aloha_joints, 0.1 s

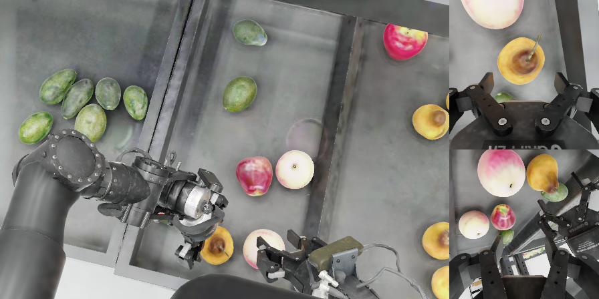R joints 20 -23 17 99 -110 10 -22, 278 -22 178, 44 61 -66, -51 77 37, 61. L joints -62 4 26 -65 -43 26 26, 254 104 72, -9 -15 -98, -98 19 6, 86. Camera 93 17 1297, 27 9 -96, 30 -95 0
[-1.083, 0.072, 0.446, -1.142, -0.759, 0.455, 0.453, 0.99, 0.343, -0.405, 0.291, 1.720, -1.919, 0.177, -0.380, 0.70]

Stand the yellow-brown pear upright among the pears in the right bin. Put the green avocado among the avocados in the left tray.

[-1.136, 0.173, 0.419, -1.264, -0.794, 0.517, 0.428, 1.00, 0.373, -0.388, 0.246, 1.719, -1.982, 0.212, -0.397, 0.69]
